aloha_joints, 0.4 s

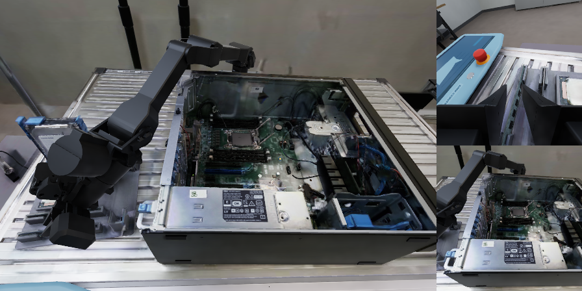R joints 5 158 132 -10 22 30, 700 3 48, 79 -30 -54, -47 -85 -23, 20. Camera 668 330 471, -57 -34 -75, -56 82 6
[0.094, 2.753, 2.305, -0.170, 0.378, 0.528, 0.24]

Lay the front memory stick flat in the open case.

[0.098, 2.778, 2.328, -0.178, 0.391, 0.532, 0.18]
